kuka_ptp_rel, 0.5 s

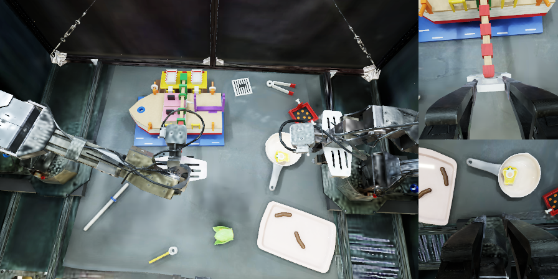R joints -5 -38 34 1 84 -5, 13 -276 234, 0 16 -99, 100 1 1, 20. L joints -15 14 2 28 84 -113, -3 78 151, 49 4 -87, 5 -100 -2, 31. Camera -208 -18 899, 35 2 -94, 6 -100 0

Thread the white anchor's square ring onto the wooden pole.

R: GRIP(20.7)
L: PTP_REL {A1 1.38, A2 -0.54, A3 1.12, A4 0.29, A5 -1.27, A6 1.64}
L: GRIP(18.7)
